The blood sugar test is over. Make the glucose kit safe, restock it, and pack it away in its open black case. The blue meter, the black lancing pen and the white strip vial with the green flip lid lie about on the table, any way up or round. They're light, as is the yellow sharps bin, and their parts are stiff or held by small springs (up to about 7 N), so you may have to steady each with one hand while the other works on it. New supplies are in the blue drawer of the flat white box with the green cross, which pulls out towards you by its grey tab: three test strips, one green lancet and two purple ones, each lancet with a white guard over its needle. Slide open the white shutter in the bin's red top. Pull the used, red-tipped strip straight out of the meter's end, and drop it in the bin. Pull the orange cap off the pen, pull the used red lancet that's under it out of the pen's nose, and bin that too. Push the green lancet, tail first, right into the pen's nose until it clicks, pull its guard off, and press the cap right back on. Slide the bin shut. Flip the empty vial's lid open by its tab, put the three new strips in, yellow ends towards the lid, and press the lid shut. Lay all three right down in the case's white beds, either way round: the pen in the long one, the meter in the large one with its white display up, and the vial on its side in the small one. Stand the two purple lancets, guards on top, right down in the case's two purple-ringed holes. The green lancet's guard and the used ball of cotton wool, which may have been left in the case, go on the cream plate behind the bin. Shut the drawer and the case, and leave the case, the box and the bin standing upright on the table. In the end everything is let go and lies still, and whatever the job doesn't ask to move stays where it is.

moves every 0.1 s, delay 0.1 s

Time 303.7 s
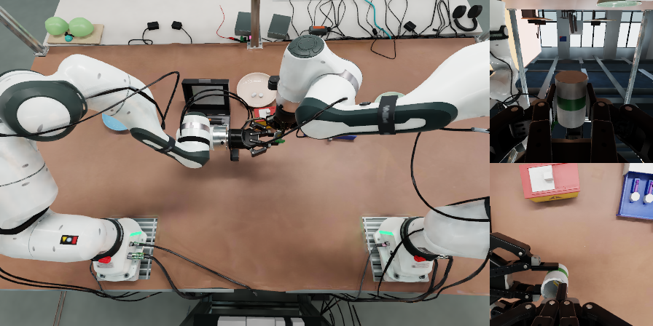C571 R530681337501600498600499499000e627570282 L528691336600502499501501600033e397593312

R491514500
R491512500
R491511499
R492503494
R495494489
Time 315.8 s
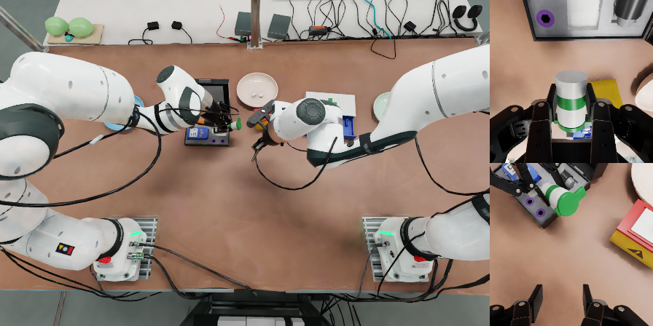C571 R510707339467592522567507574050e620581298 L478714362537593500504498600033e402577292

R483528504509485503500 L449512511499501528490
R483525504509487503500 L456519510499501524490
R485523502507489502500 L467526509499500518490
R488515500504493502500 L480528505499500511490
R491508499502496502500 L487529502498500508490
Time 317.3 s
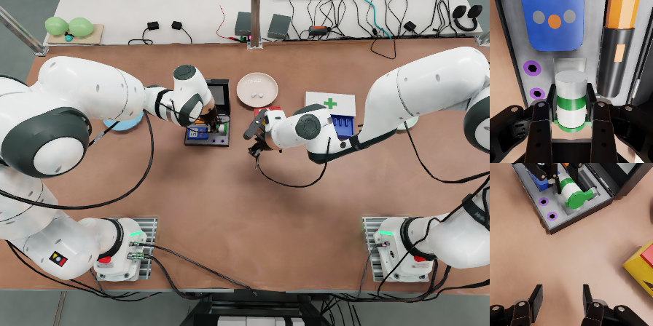C571 R505715341460588525554500584050e614586302 L465725366512599499505500600033e408581294

L500501499
hold
hold
hold
hold
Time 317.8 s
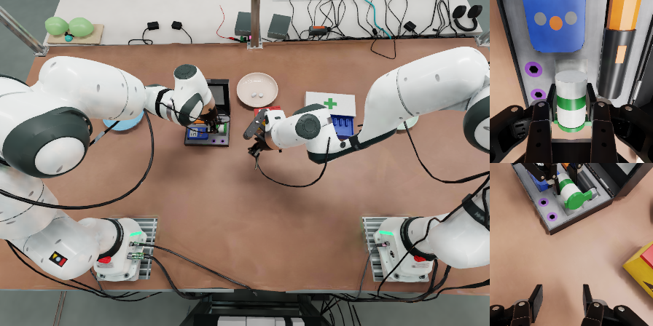C571 R505715341460588525554500584050e614587302 L465726366511599499505501600033e409582295

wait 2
L499504499500499499490
L499509499500498498490
L499514499
L500517500
L501513502501498497490
L501508502501499497490
L502503503501499497490
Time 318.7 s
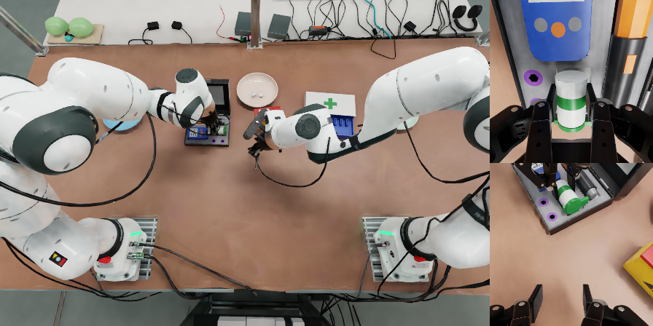C571 R505715341460588525554500584050e614587302 L464730365511599498504501600033e410583296

L502502502501499497490
L500502502501499497490
L497501503501499497490
L494501501
L493501500
L495501499
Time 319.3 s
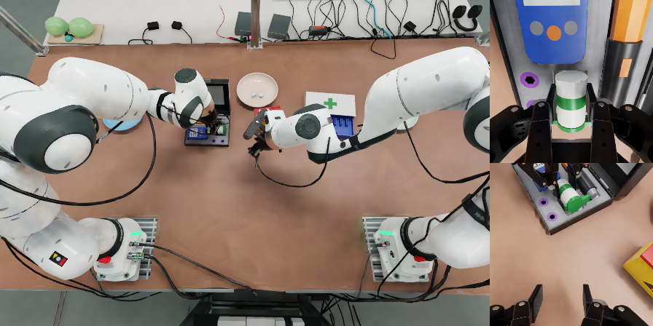C571 R505715341460588525554500584050e614587302 L463730366511599499503501600033e409583296

L496501497
L497501497
L497501497
L497501497
L497501497
L497501496
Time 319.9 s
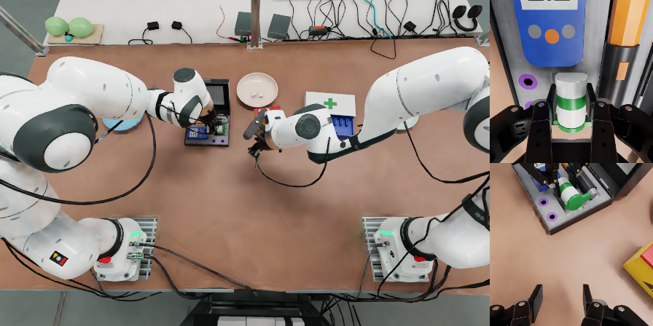C571 R505715341460588525554500584050e614587302 L463730367512599499503501600033e409583297

L497501496
L497501496
L497501496
L497501496
R508500502502496497476 L499499498500500499514
R516500505505491494476 L500498500500500499514
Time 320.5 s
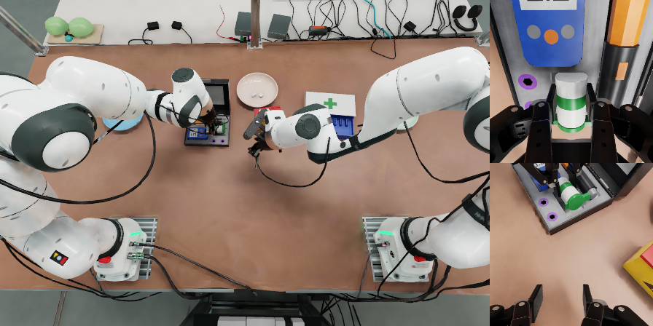C571 R505715341460588525553500585041e615586302 L463730367513599499503501600035e409583297

R532501510510480488478 L500498500500501500514
R547501514513472483494 L500498500500501500510
R560500516515466479500
R567499517516463477500
R571498515515461476500 L500487500
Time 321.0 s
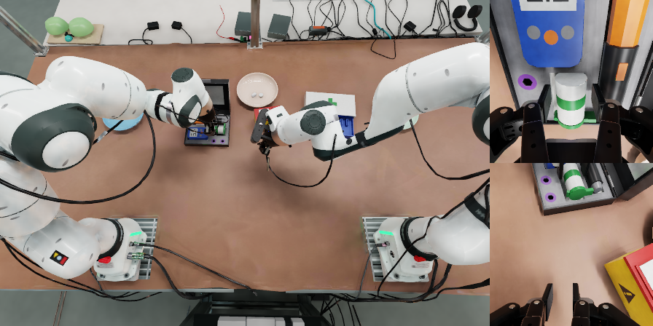C571 R517717348467590527521479596026e620585303 L463730367513599499503501600047e408583296

R571497513515461475500 L500475500
R571497512513460474500 L491454501501505500513
R570497511512460473500 L481436500501509501513
R569497511511459473500 L456430501502518503513
R569497511509459473500 L433431500502525505500
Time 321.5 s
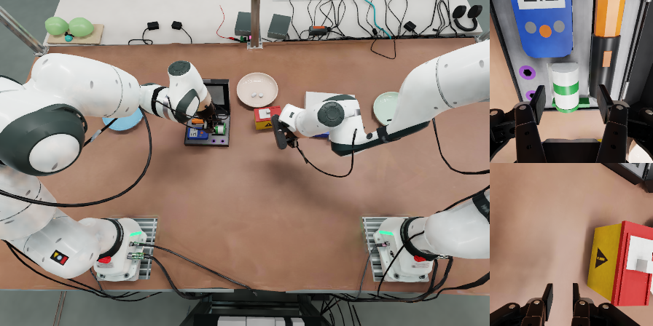C571 R543718357481593531457464582026e630580300 L459716370514599500514499599060e403577291

R569497510508459473500 L416438498503530507500
R569497510507460473500 L409444496503532507500
R568497510505459473500 L411448495503533507500
R568497511504459472500 L414449494503534507500
R565498511503461473500 L419451494502533507500
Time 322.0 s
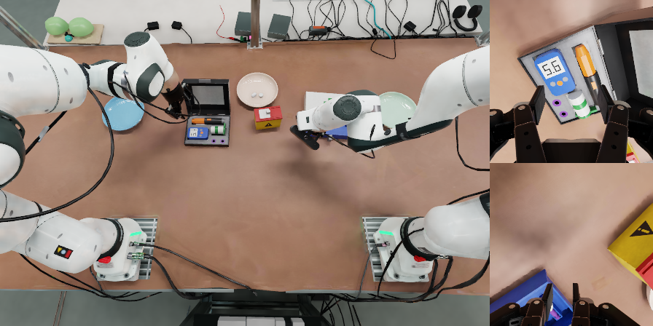C571 R564719363493594533415477548026e636577298 L431699373508600500549496587060e391568280

R561499510502463474500 L424453494502531507500
R547510509501471480500 L435459494501527507500
R536520510500479485500 L444464494501523506500
R522524508500487490500 L459473493500517505500
R511527505498492494500 L469480493500513504500
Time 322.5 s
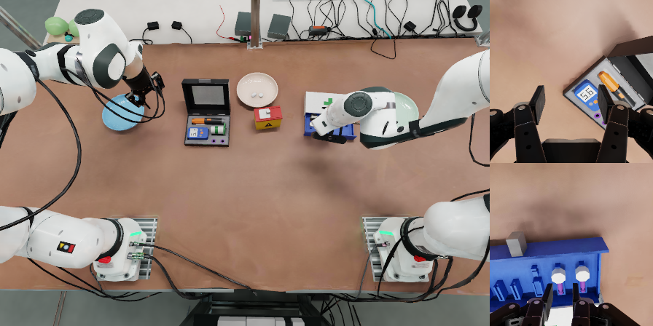C571 R582723369504593535401498516026e640577298 L407684375503600501576497565060e384564270

R502522504498495497500 L481487492499508504500
R497515504498497499500 L488491492499505503500
R497509503 L492493492499503503500
R498505503 L493493493499502503500
R499503502 L493493493499501503500
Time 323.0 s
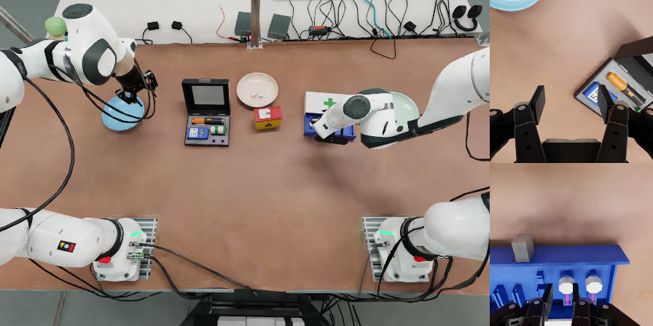C571 R582727369504594534401499514026e641580301 L405683375502600500579498562060e383564268

R499503502 L493493493499501503500
R499504501 L494493494
R499504501 L496494496
R500503500 L498496497
L499499498
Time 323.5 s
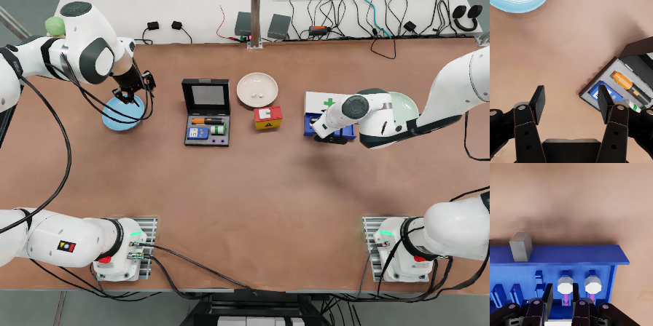C571 R582727370504594534401500513026e641580302 L403681373500600499580501560060e383564267

L500502499
L501503499
L501502500
L502501501
L502501502
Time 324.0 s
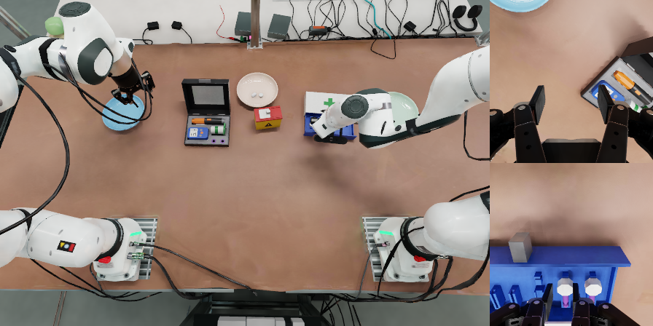C571 R582728370504594534401500512026e641581302 L403681373499600499579501561060e383563266

L502501502
L502501502
L501501502
L501501502
L500501502
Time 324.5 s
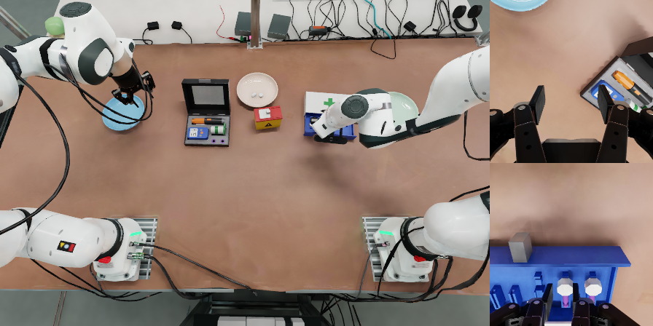C571 R582728370504594534401500512026e641581303 L403681373500600499579501561060e383563266

L500501502
L500501502
L500501502
hold
hold
hold
hold
R500500500
R499501501
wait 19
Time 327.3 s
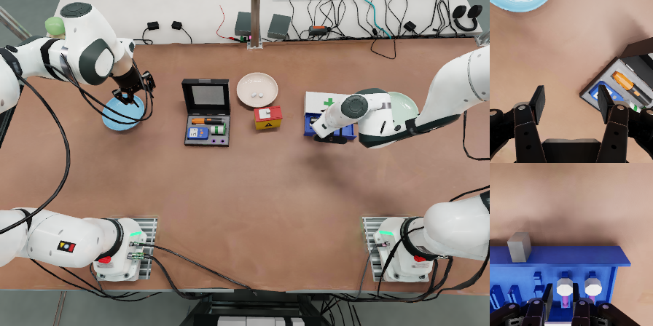C571 R582728370504594534401500513026e641581303 L403682373499600499579501561060e383564267

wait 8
R500502501
R500503501
R500505502
R500507503
R500509504
R500510504
R500510504
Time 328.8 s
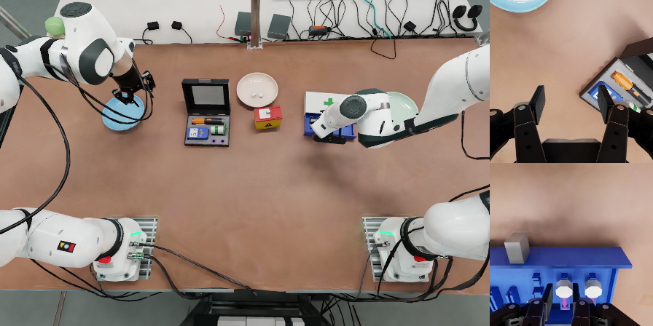C571 R582729370504594534401500513026e641582304 L403682373499600500579501561060e383564267

R500510503
R500507503
R500505502
R500503502
R500501501
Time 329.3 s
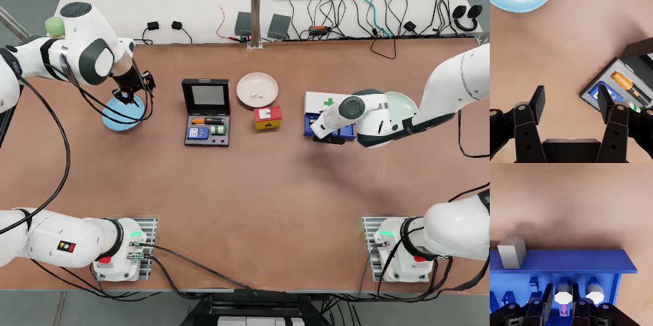C571 R582732371504594533401500513026e642584306 L403682373499600500579501561060e383564267

R501501501
hold
hold
hold
hold
hold
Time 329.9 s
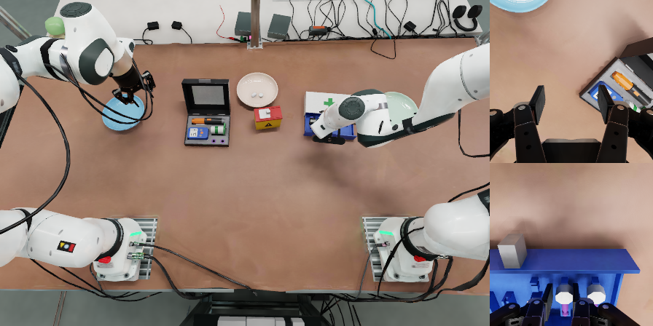C571 R582732371505594534401500513026e642584306 L403682373499600500579501561060e383564267

hold
R499500500500501500473
R499500500500501500473
R499500500500500500475
R500500500500500500480
R500500500500500500480
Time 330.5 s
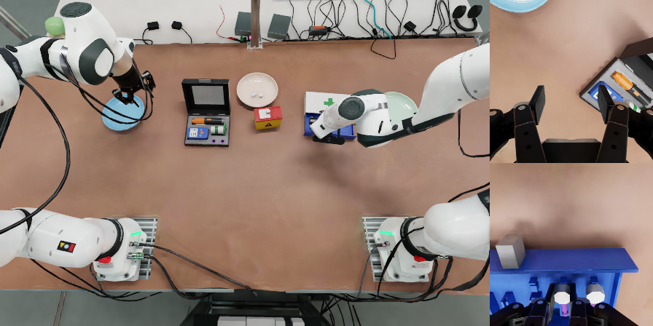C571 R582732371504594534401500514020e641582305 L403682373499600500579501561060e383564267

R500500500500500500480
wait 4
R499493498
R499485496
R494468492499503501490
R490452487499505503490
R471444482498517509490
R461446476497528513490
R453454472495537516490
R448461471494542519490
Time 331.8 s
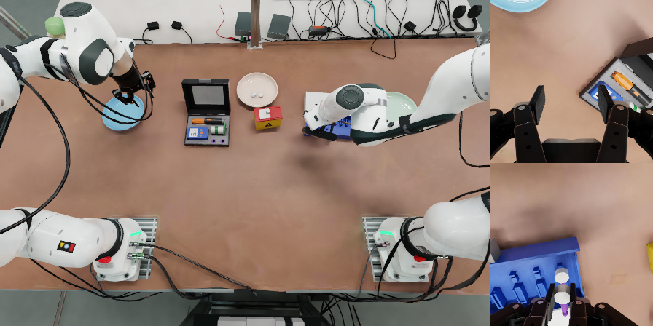C571 R564716367497595530410484541020e638578299 L403682373499600499579501561060e383564267

R446469473493544519490
R444472477493545520490
R440475482494545521490
R437477485494545522490
R434481486494545524490
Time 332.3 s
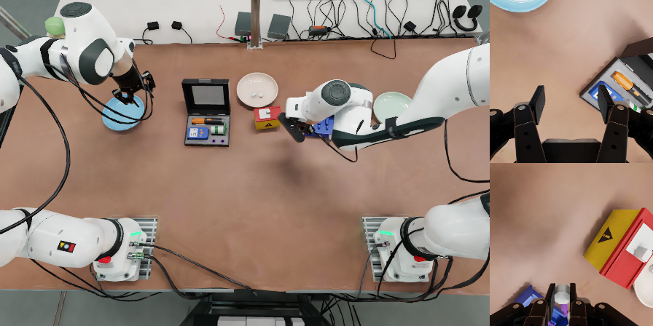C571 R543708360487595528447470579020e632576296 L403682373499600499579501561060e383564267

R433486489494544525490
R433492492494542527490
R451497497496530520490
R453501499497527519490
R467502502498519514490
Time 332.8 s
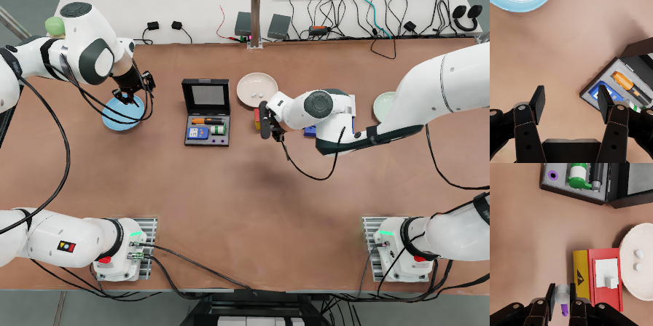C571 R520704355474591533500466594020e622578295 L403682373499600499579501561060e383564267

R461502504499521516490
R466502503499518515490
R459502503500520517490
R462502502500518516490
R459503503501519517490
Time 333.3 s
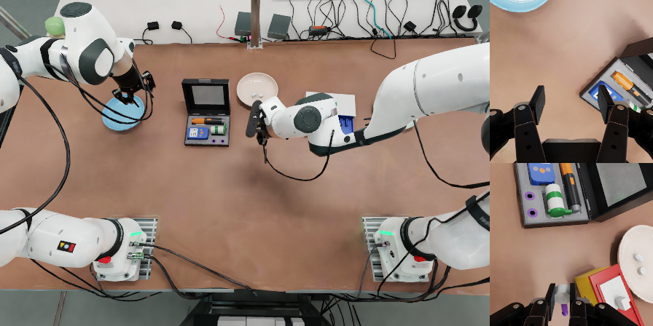C571 R507706354466585541530469590020e613582296 L403682373499600499579501561060e383564267

R460504504501517517490
R455505505502519519490
R459505506502517517490
R453509507504519520490
R459507507504516518490
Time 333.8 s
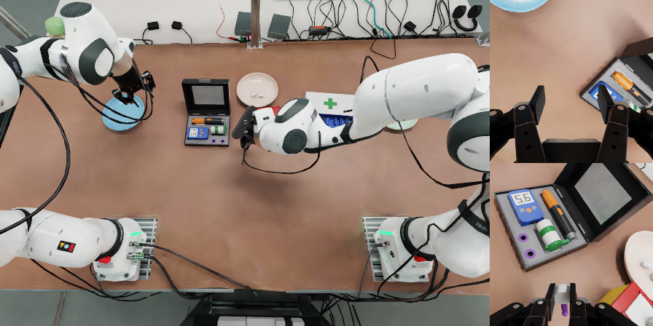C571 R491709353458573553558477578020e602590297 L403682373499600499579501561060e383564267

R447511507506521524490
R438515507509523528490
R428519505512525531490
R431521502512521529490
R439521502511518525490
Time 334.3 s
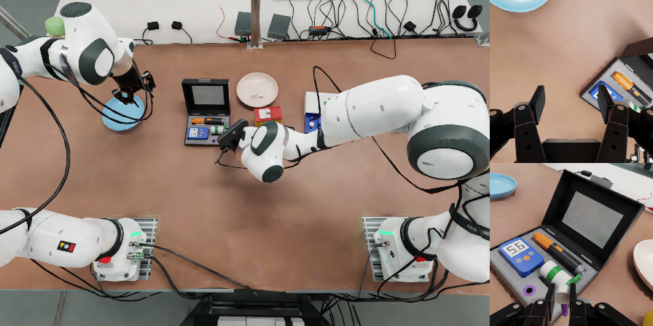C571 R470714354454548575582491556020e589603297 L403682373499600499579501561060e383564267

R456517506509513519490
R469511510507510514490
R483504513503506508490
R493499513501504504490
R498496511
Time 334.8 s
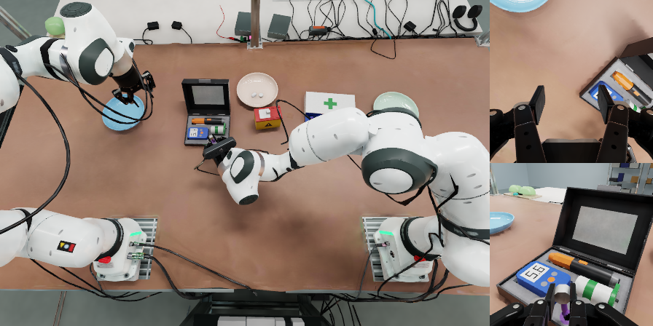C571 R459719354456535582588499547020e578616295 L403682373499600499579501561060e383564267

R501495508
R503497506
R503498505
R504499504
R503499503
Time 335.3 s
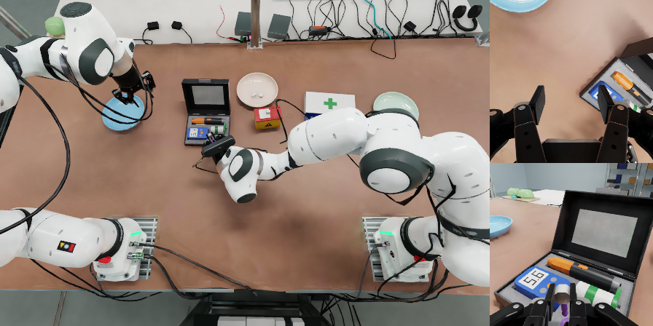C571 R459718356456535583588500547020e578617295 L403682373499600499579501561060e383564267

R502499501
hold
hold
R501501498
R501501499
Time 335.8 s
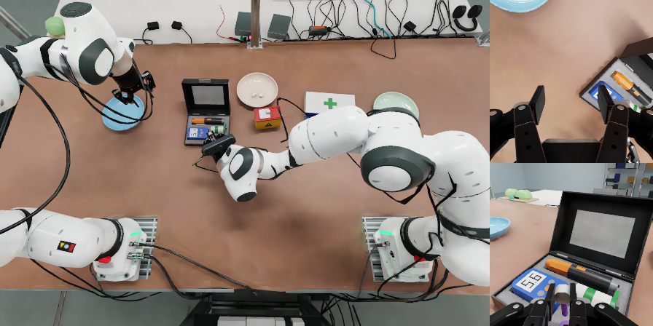C571 R459717356457535583589501546020e579617296 L403682373499600499579501561060e383564267

R502502499
R502502499
R502501499
hold
hold
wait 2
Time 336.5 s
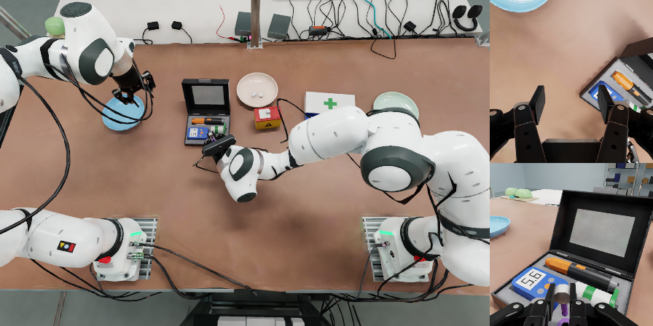C571 R460718356457535583589500546020e579617296 L403682373499600499579501561060e383564267

R501504498500500502490
R502508497500500505490
R502511496500500505490
R502513497499500505490
R501514498499500504490
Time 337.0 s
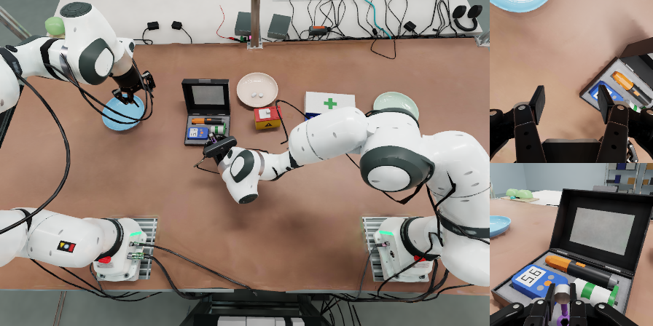C571 R461721355456534583589501546020e578618296 L403682373499600499579501561060e383564267

R500513499499500503490
R499513500499500503490
R499513501499500503490
R498512501499501503490
R498511501499501503490
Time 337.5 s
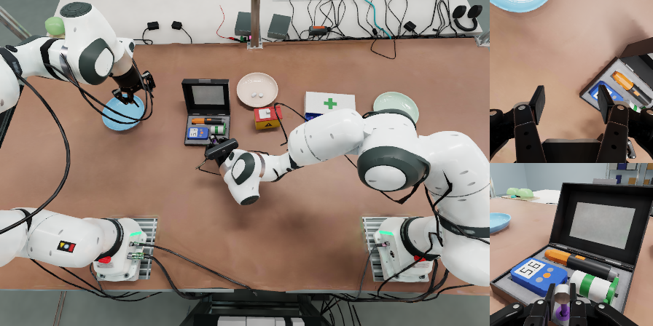C571 R461722354456534583588501547020e578619296 L403682373499600499579501561060e383564267

R498511501498501503490
R498511501498501503490
R498511501498501503490
R498511501
R499510500
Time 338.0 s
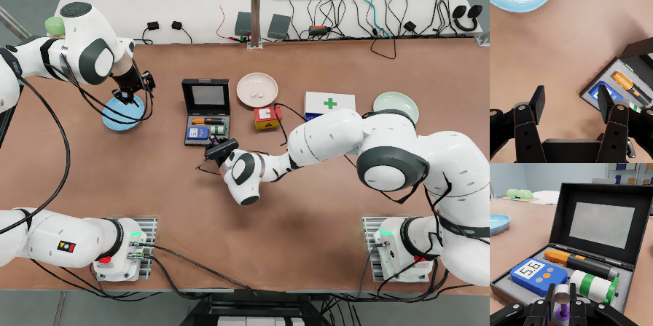C571 R461723355456533583589503546020e578620297 L403682373499600499579501561060e383564267

R499508500
R499505499
hold
R499498499
R499498499
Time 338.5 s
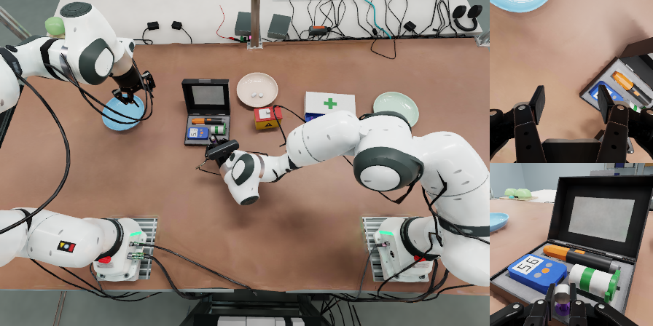C571 R461726355456534583589504546020e577622297 L403682373499600499579501561060e383564267

R499498499500499500514
R499498499500499500511
R499498499500499500511
R500497500
R500494501
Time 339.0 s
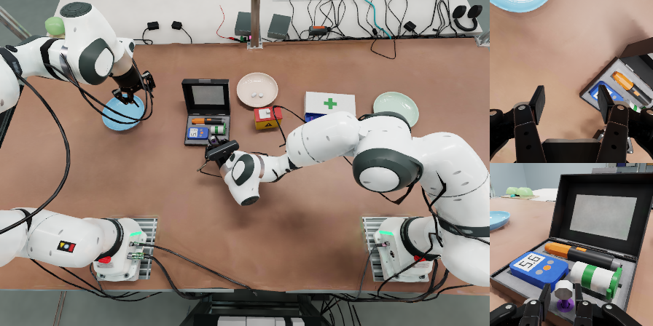C571 R461727354455534583588504546030e577622297 L403682373499600499579501561060e383564267

R500494502
R500494502
R500494502
R500495501
R501496501
R501498500
hold
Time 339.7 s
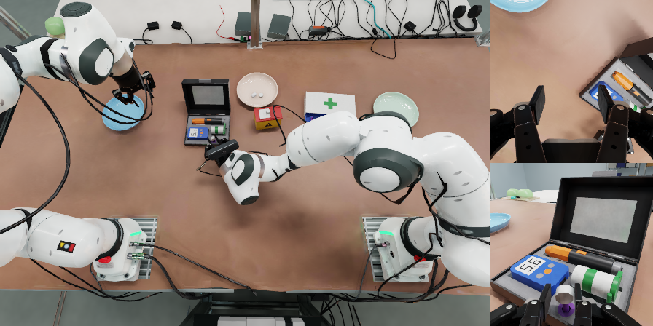C571 R460725355455533583588505546030e577621296 L403682373499600499579501561060e383564267

hold
R505491494
R508481489
R522466484501498492500
R536454480502497484500
R554456487503493471500
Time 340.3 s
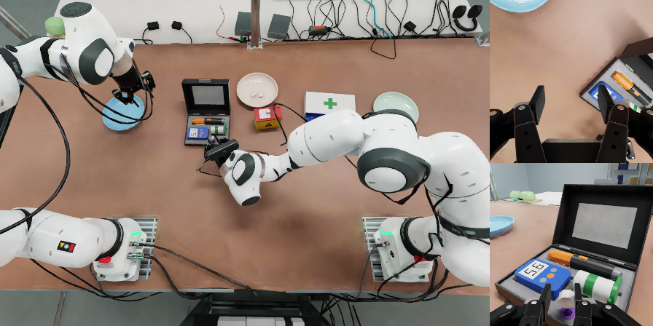C571 R463717352455534582587497549030e582612295 L403682373499600499579501561060e383564267

R567463495504490462500
R575472502504486457500
R578479506503485455500
R578485507503483454500
R574487506502481455500
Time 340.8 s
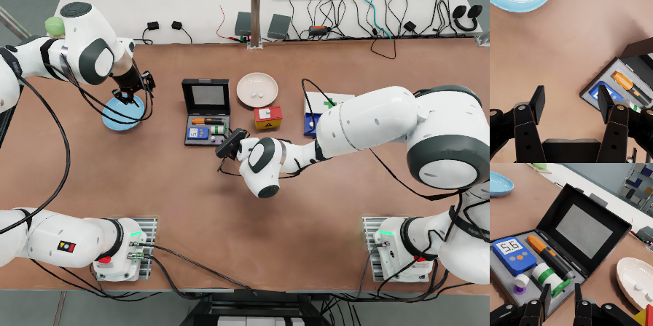C571 R487708355463552577562453562030e594592292 L403682373499600499579501561060e383564267

R571489504502479456500
R569490503501478457500
R568492503500476459500
R566493503499475460500
R566496504498473461500
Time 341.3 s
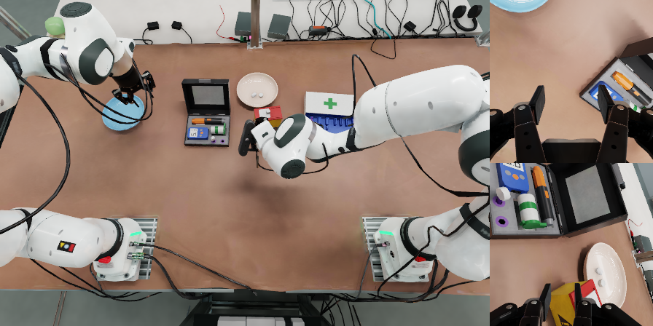C571 R509706358472567569515432572030e606581289 L403682373499600499579501561060e383564267

R565497505498472461500
R564500505497471463500
R562502504496470464500
R561505504494468466500
R561507504493467467500
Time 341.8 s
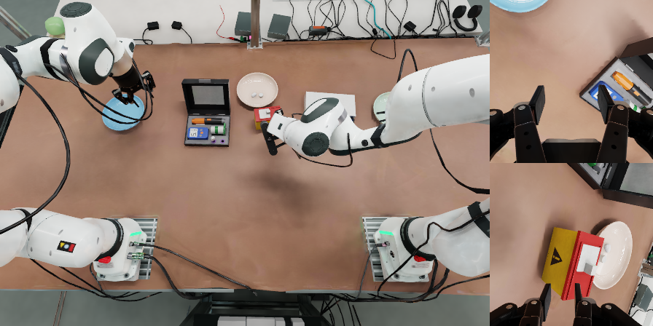C571 R537708363486581557450445567030e616575287 L403682373499600499579501561060e383564267

R559509505492466469500
R542506502494475478500
R541507502493474479500
R542510502492472478500
R532507501493477483500
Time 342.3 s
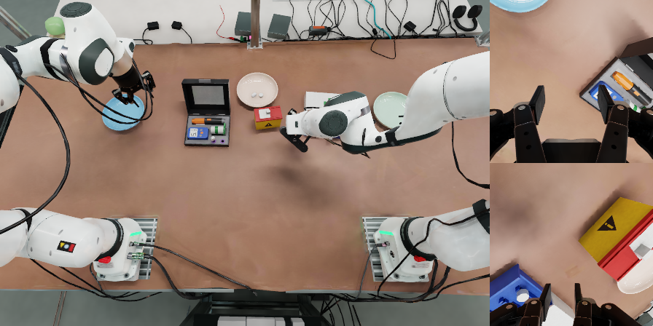C571 R556713365496589546416472547030e623574288 L403682373499600499579501561060e383564267

R538509504492474482500
R539512505491473482500
R543516506489469480500
R533525508491476485500
R520533509493483490500
